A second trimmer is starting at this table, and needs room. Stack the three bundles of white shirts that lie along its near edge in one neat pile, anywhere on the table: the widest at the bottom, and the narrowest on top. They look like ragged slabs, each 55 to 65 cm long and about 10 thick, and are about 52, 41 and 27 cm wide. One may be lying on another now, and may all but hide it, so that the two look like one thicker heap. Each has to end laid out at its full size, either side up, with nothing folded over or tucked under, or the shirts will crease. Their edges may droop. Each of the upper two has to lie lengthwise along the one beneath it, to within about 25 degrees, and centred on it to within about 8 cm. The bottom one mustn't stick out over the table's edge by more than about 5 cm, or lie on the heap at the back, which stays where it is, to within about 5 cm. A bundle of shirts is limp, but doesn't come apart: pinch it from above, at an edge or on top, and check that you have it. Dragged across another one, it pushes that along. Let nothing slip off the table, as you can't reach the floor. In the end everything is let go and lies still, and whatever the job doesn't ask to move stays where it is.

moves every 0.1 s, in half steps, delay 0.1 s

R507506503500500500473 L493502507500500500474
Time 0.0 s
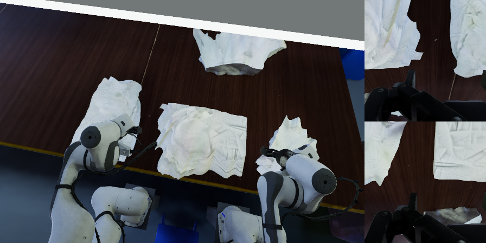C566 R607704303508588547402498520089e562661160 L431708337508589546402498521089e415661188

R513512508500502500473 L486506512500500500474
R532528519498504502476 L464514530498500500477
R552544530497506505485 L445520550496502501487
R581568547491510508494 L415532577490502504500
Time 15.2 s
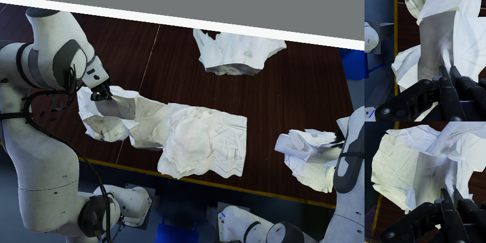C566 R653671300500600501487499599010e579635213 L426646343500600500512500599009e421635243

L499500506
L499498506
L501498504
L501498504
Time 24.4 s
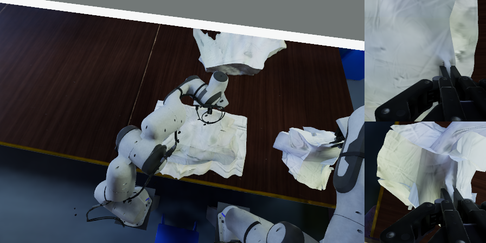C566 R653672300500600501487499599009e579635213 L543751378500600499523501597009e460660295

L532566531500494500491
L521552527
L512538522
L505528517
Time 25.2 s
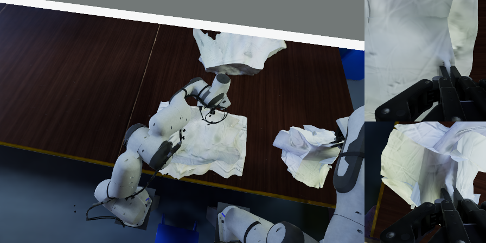C566 R653672300500600501487499599009e579635213 L548757381501600499522501598009e464666299

L498522511
L497518509
L499510506
L499502504
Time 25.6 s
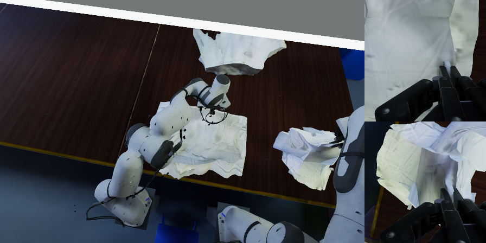C566 R653672300500600501487499599009e579635213 L547760382500600499520501598009e465668300

L498496502
L498496500
L498496498
L497498496
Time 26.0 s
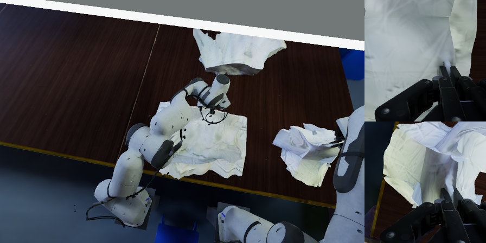C566 R653672300500600501487499599009e579635213 L548760383500600499520501598009e465668301

L497498496
L497498496
L497498496
L497498496
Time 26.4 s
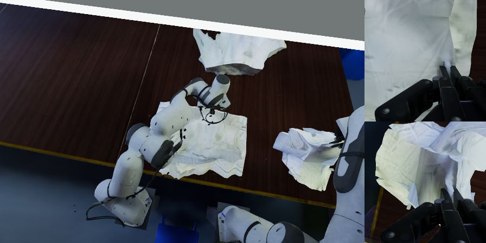C566 R653672300500600501487499599009e579635213 L548760383500600499520501598009e465668301

L497498496
L497498496
L497498496
L497498496
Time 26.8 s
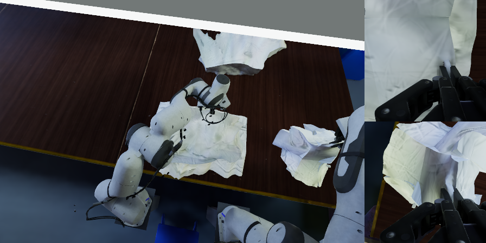C566 R653672300500600501487499599009e579635213 L548760383500600499520501598009e465668301

L497498496
L497498496
L497498496
L497498496
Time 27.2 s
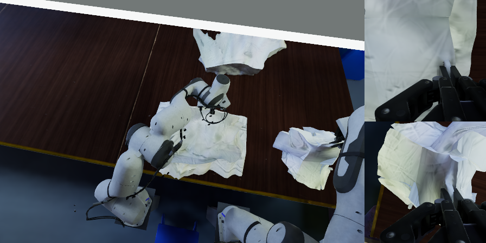C566 R653672300500600501487499599009e579635213 L548760383500600499520501598009e465668301

L497500496
L497500496
L497502496
L497502496
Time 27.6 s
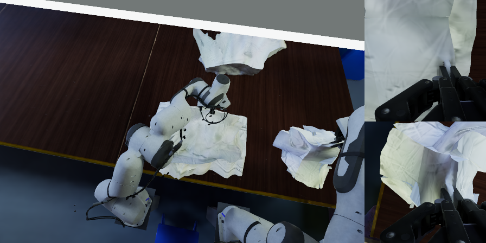C566 R653672300500600501487499599009e579635213 L548760383500600499520501598009e465668300

hold
hold
hold
hold
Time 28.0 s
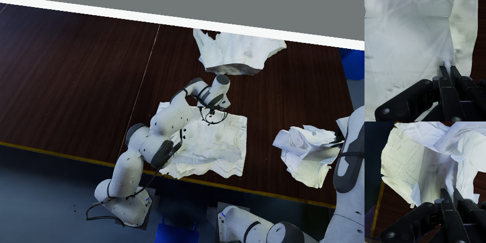C566 R653672300500600501487499599009e579635213 L547760383500600499520501598009e465668300

hold
hold
hold
hold
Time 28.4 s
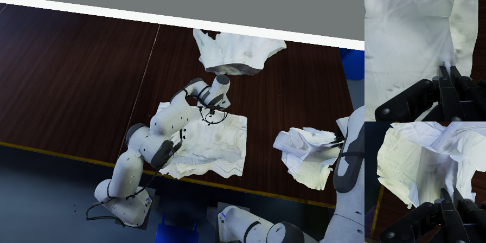C566 R653672300500600501487499599009e579635213 L547760382500600499520501598009e465668300

hold
hold
hold
hold
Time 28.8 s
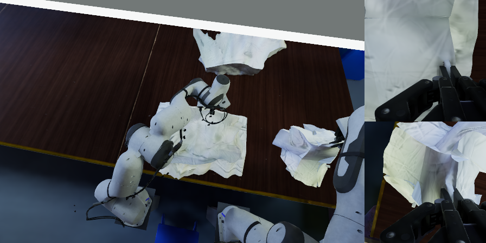C566 R653672300500600501487499599009e579635213 L547760382500600499520501598009e465668300

hold
hold
hold
hold
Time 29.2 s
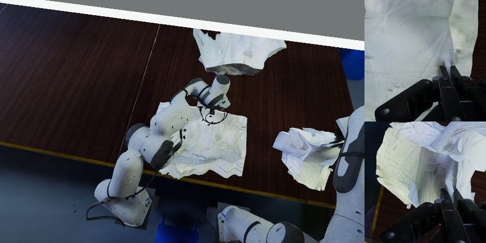C566 R653672300500600501487499599009e579635213 L547760382500600499520501598009e465668300

hold
hold
hold
hold
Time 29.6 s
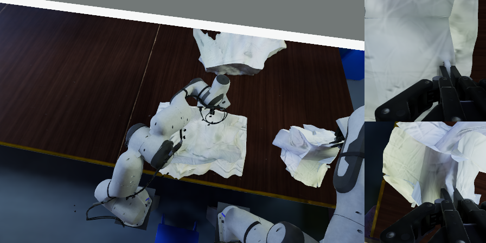C566 R653672300500600501487499599009e579635213 L547760382500600499521501598009e465668300

hold
hold
hold
hold
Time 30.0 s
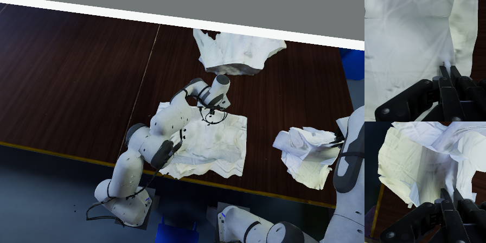C566 R653672300500600501487499599009e579635213 L547760382500600499521501598009e465668300

hold
hold
hold
hold
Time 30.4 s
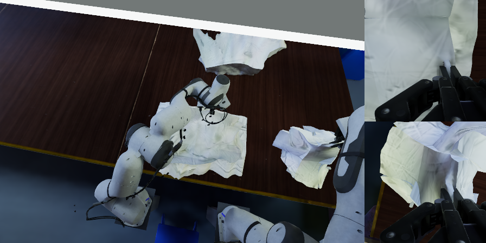C566 R653672300500600501487499599009e579635213 L547760383500600499521501598009e465668300

hold
hold
hold
hold
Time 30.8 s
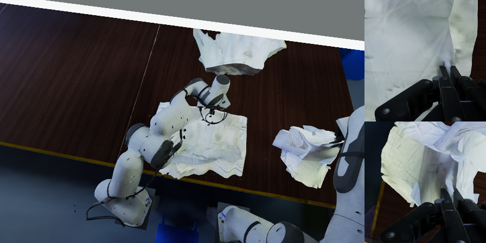C566 R653672300500600501487499599009e579635213 L547760383500600499521501598009e465668300

hold
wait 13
L500498500500500500540
L500498500500500500540
L500494500500500500540
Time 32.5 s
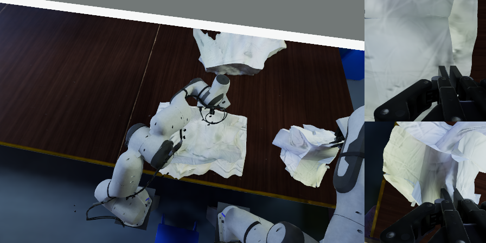C566 R653672300500600501487499599009e579635213 L547760383500600499521501598021e465668300

L502492500500500500540
L502482498500500500532
L504474497500500500523
R492500499 L504448497500500500514
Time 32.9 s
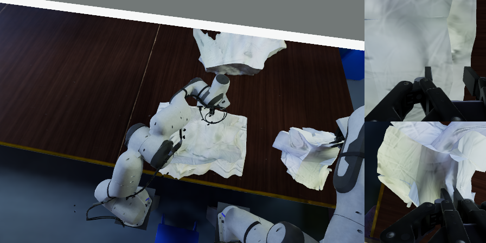C566 R653672300500600501487499599009e579635213 L547759383500600500521500598058e464667300

R482500499 L501424496500500500505
R455500499500502500491 L499394492
R429500500498504500491 L496374488
R388500498496506503491 L477372482
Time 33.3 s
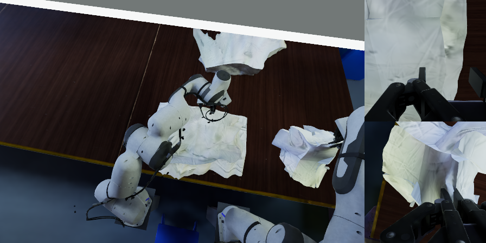C566 R650672300500600501488499599009e577635211 L547747384501600501521498598063e463664298

R360500497496506503491 L459378474496498503500
R333500493494508503491 L418396461494494503500
R316502490494510503491 L384408448494490503500
R306502490492514503491 L347430434494486503500
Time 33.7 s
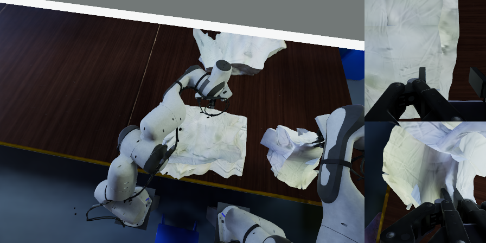C566 R632671300498600498490502600009e573636206 L541731383501600502519498598063e458658293

R303504488490514502491 L323444420495482505500
R305506488490516500491 L309460410497480505500
R310506489489516498491 L306470406498478502500
R312508491493516495491 L308478406500478502500
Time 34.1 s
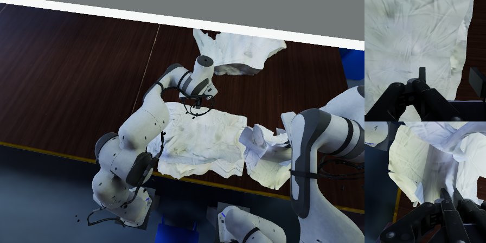C566 R598671299498600493498507600009e567638198 L514720375500600499509501600063e444644278

R314508492495516495491 L308480406502476500500
R325512497499514494491 L313482409502476500500
R336514501501512496491 L317480411502474500500
R360520509502510498491 L321480412504474499500
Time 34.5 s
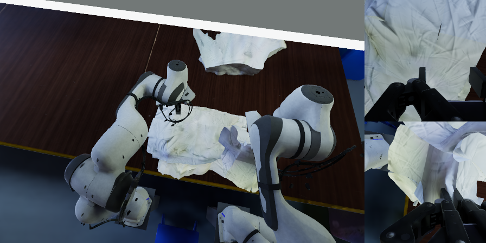C566 R573672299501600492503508600009e563639195 L489717366500600498498502600063e434637262

R378526520504510497491 L324480416504474499500
R406540546506508499491 L326478415502476500500
R424552565506506501491 L328478415502476500500
R429566597509504505491 L328476417500478500500
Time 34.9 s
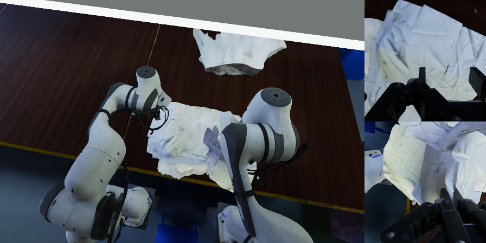C566 R555676302504600494507506600009e560640194 L461714356500600499485501599063e426635243

R425574622507504507491 L328476417500480502500
R418578643507504507491 L335476424501482504500
R412580656505502507491 L346476428501484504500
R409582661503502508491 L368478437499488506500
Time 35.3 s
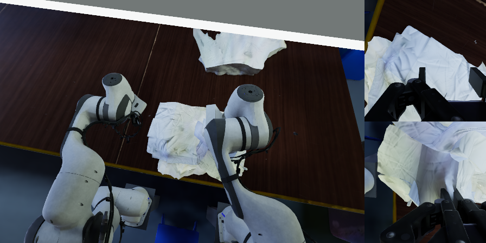C566 R544687317503600500508500600009e560638203 L435710347503600500473501596063e421637228

R411580663503502506491 L383482444499490506500
R415588660 L405484455497494507500
R415594658 L421488462497496507500
R416606652 L443490473497498507500
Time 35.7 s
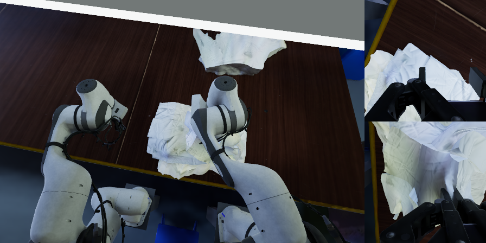C566 R530703340502600503509497600009e565637225 L417708339503600501468500595063e419640219

R417614648497500505491 L458492479497498507500
R423618632497500507491 L475494484495498507500
R429620619497500507491 L484494487495500507500
R439614597497500507491 L486494490495500507500
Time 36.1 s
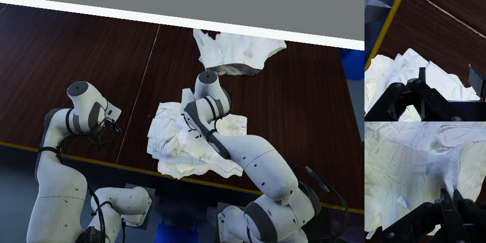C566 R522721358502600502509498600009e570641247 L413708338503600501467500594063e419641217

R447604584 L486494490495500507500
R457586568 L486494490495500507500
R460576555 L488494492495500507500
R466558540 L491492493497500507500
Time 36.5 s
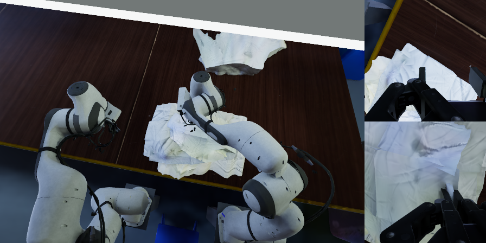C566 R518733366501600502509498600009e572646260 L412708337502600501467500595063e419641217

R471542531 L495492497
R476528524 L498492500
R481518521 L502494502
R485512519 L505496503
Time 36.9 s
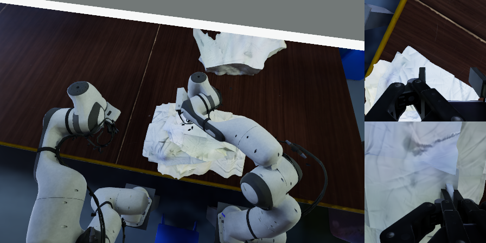C566 R515738369500600501509499600009e572650265 L411707336500600500468500595063e419641217

R487512516 L505498503
R487510516 L505500503
R487510516
R488510514
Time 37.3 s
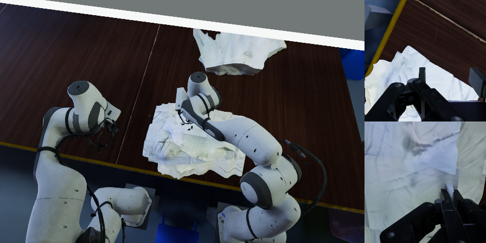C566 R515738370500600501509499600009e571650266 L412707336500600500468500595063e419641217

R490508512
R493506505
R496502503
hold
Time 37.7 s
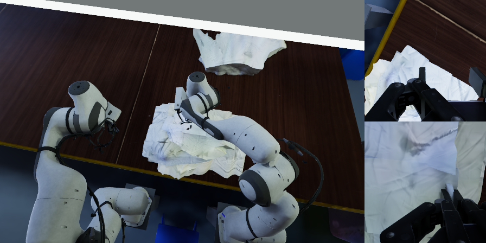C566 R514740371500600501509499600009e571651268 L412707336500600500467500595063e419641217

hold
hold
hold
hold
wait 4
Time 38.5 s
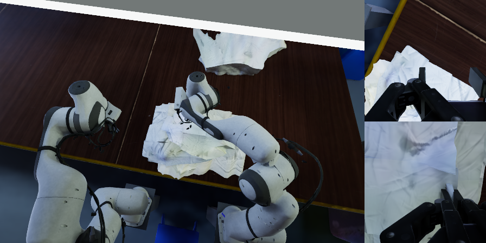C566 R513740372500600501509499600009e571652268 L412707336500600499467500594063e419641217

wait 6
R502498498500500500540
R502496498500500500540
R502494498500500500540
R503492495500500498540
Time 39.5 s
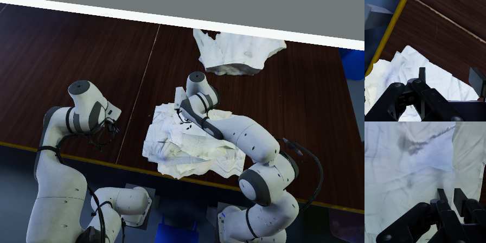C566 R513740372499600502509498600023e571651268 L412707336500600499467500594063e419641217

R503484495500500498534
R503476495498500498526
R503450495498500498518
R503426493496500499509
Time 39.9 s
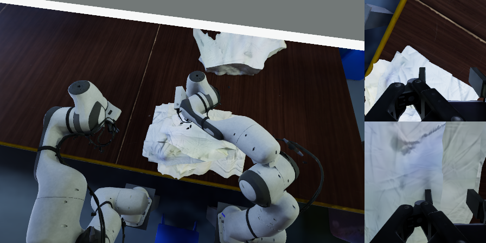C566 R513737372500600503509497600061e571651267 L412707336500600499467500594063e419641217

R502400489
R502382488496496501500
R514380473496490501500
R526388461494486501500
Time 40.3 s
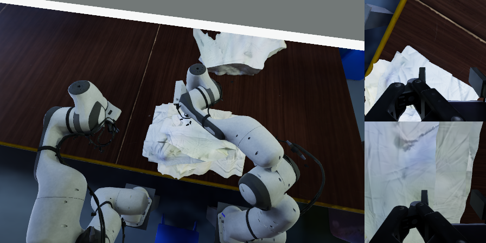C566 R514721372500600504510496599062e570648263 L412707336500600499467500594063e419641217

R552404435494480501500
R577418414494476501500
R607436387494470499500
R629452361493468497500
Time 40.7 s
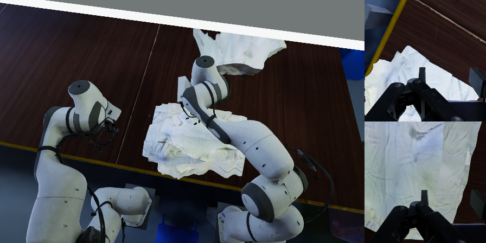C566 R519708366499600504502496600062e570644255 L412707336500600499467500594063e419641217

R642470343495466497500
R649482333497464494500
R643492336499468494500
R634498342499470496500
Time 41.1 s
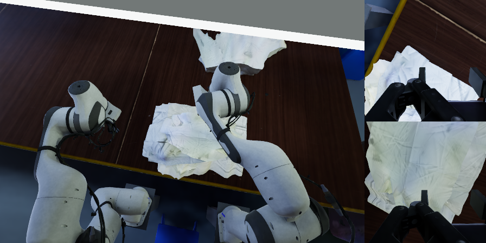C566 R538701349498600502486498599062e568637233 L412707336500600499467500594063e419641217

R614502357498476498500
R598504372498478498500
R578508396498484500500
R563508413496486501500
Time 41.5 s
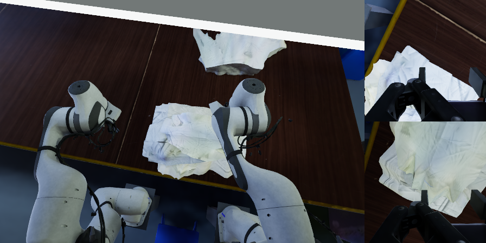C566 R556698329500600503475497597062e564636210 L412707336500600499467500594063e419641217

R544510434496490501500
R530510450496490501500
R516512465494492503500
R508512474494494503500
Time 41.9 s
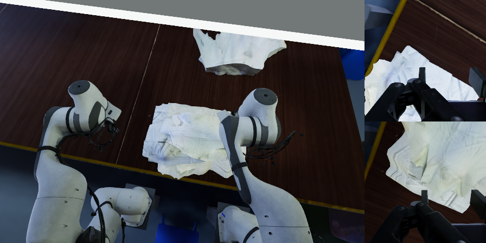C566 R561698323501600504472497596062e562638202 L412707336500600499467500594063e419641217

R505510481494494503500
R504510485494496503500
R502508486494496503500
R502508486494496503500
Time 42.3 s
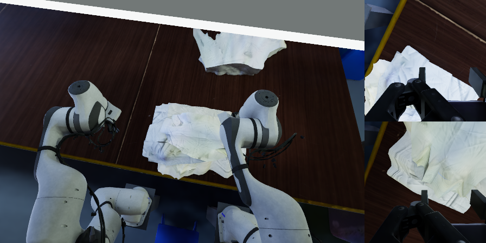C566 R562699322500600503472497596062e562638201 L412707336500600499467500594063e419641217

R504506489496496503500
R505504493
R503502495
hold
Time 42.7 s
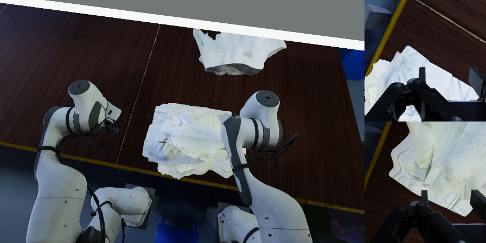C566 R562700321499600502470498595062e561638201 L412707336500600499467500594063e419641217

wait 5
R493500507
R488500514
R471500535500504500500
R456500554500506498500
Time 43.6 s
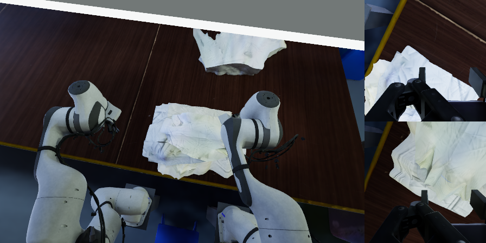C566 R561700320499600501470498595062e561638201 L412707336500600499467500594063e419641217

R431500586500514500500
R415500613500518500500
R398502641500524500500
R388502658498528500500
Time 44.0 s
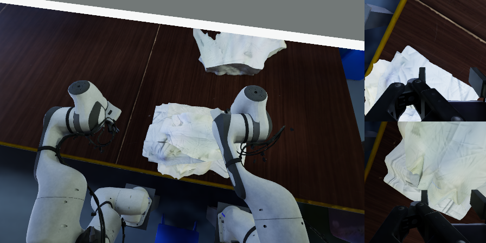C566 R552700328499600502474498596062e562637209 L412707336500600499467500594063e419641217

R384506669498532500500
R381510674498534500500
R388522667498532502500
R392534656499530504500
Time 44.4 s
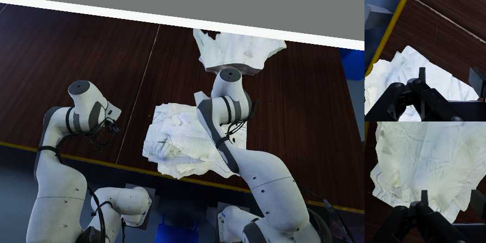C566 R536701347501600502487498599062e567637230 L412707336500600499467500594063e419641217

R406554631499528504500
R417566611498526502500
R437584583498522502500
R450596563502520502500
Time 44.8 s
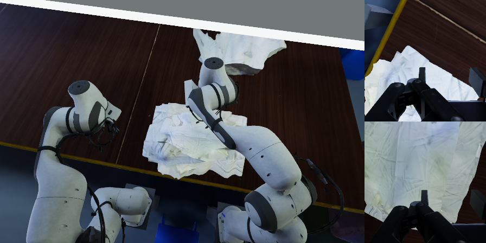C566 R525709362500600500498500600062e571642252 L412707336500600499467500594063e419641217

R465602544502516500500
R477604532504514497500
R483594521505510495500
R486584514505506495500
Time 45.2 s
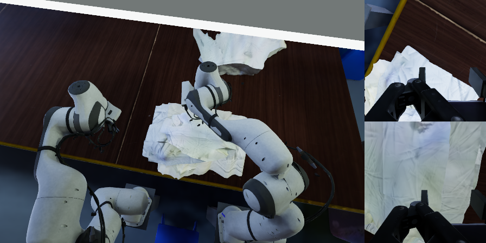C566 R521723368498600499504501600062e572646260 L412707336500600499467500594063e419641217

R488562512505504495500
R487544510505504495500
R488528512507504495500
R488518512507504495500
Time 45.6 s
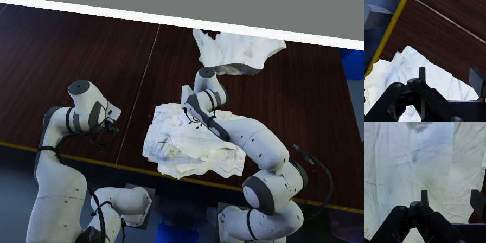C566 R521731368498600499505502600062e573647261 L412707336500600499467500594063e419641217

R488514512505504495500
R490512512505504495500
R490512512505504495500
R490512512505504495500
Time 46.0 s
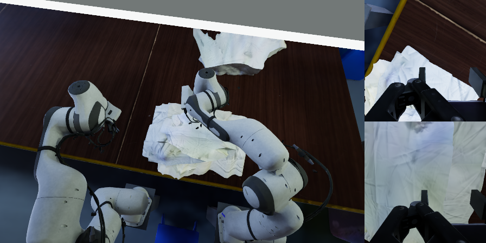C566 R521732368498600499505501600062e572647262 L412707336500600499467500594063e419641217

R489512508505504495500
R491510506
R497506505
hold
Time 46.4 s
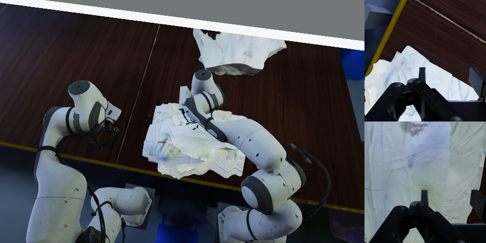C566 R519733369500600501507499600062e571647262 L412707336500600500467500595063e419641217

R503500504
hold
hold
hold
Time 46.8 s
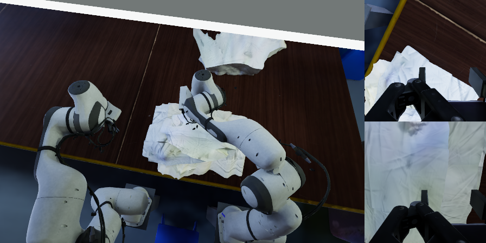C566 R520734369500600502507498600062e571648262 L412707337500600500467500594063e419641217

hold
R500504500
R500510502
R500510502
R500514500
R500516500
R500518498
R502520498
